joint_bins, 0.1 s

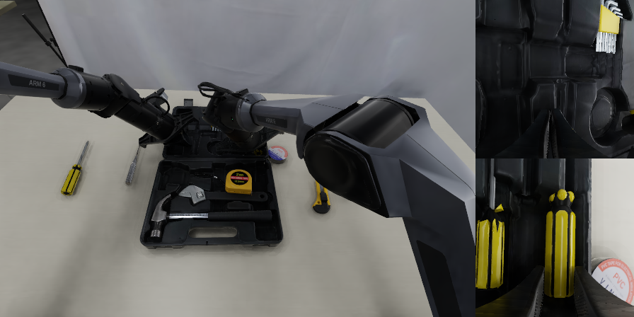R joints 31 137 -101 -37 60 50, 449 -93 27, 40 -38 -83, 1 -91 42, 21. L joints -17 125 -80 -46 33 14, 457 90 36, 31 -49 -82, 4 -85 52, 0. Camera 17 -23 472, 66 -3 -75, 0 -100 4

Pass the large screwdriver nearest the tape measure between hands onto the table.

128 127 124 129 132 125 0 128 128 128 128 128 128 0
